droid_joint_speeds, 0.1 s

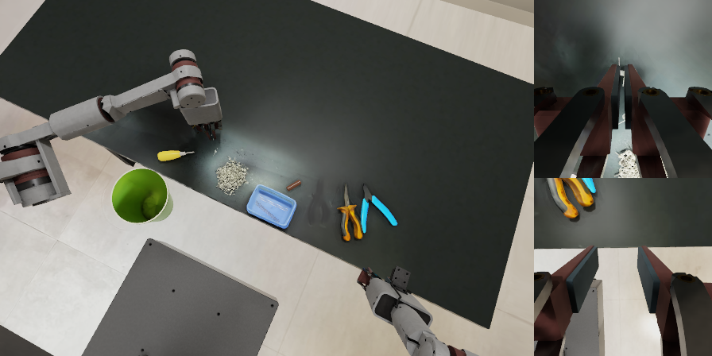R joints 113 -71 -81 -119 21 126 3, 396 -411 109, 30 -1 -95, -2 -100 1, 36. L joints -128 -101 137 -67 -22 101 -85, 570 99 15, -1 0 -100, 58 -81 0, 3. Camera 310 -190 831, 25 12 -96, 42 -91 0

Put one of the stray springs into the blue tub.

[0.00, 0.00, 0.00, 0.00, 0.00, 0.00, 0.00, 0.54, -0.01, 0.00, 0.00, 0.01, 0.00, 0.00, 0.00, 1.00]
